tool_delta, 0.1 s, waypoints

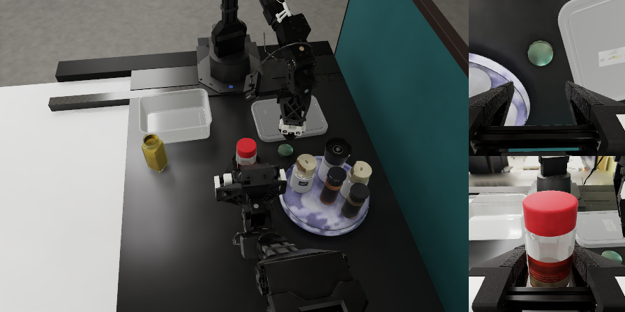R 23 689 496, -13 10 99, 99 1 13, 38. L 141 715 611, 0 100 -1, 14 1 99, 58. Camera 815, 0 81 59, 100 0 0

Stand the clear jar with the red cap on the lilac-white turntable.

R487536466491498500490 L498502504499500437501
